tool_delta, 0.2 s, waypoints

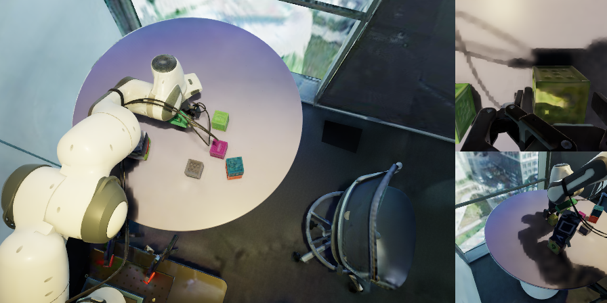R -172 1025 468, 0 100 0, -94 0 34, 87. Camera 1051, 0 95 30, 100 0 0

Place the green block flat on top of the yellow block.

R501497476500500500501
